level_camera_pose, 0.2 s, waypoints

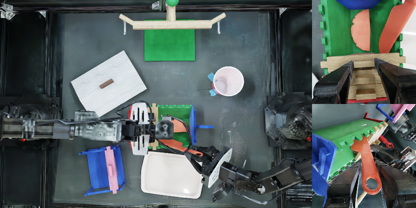R 87 757 -99, -80 51 31, -60 -68 -43, 21. L -27 790 -23, 43 90 0, 1 0 -100, 33. Camera 900, -2 100 7, 100 2 0
R522689225420551531440432457021 L493698244543590500501500400033

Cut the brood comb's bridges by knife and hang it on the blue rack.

R528688226422555531437434459000 L493698244543590500501500400000
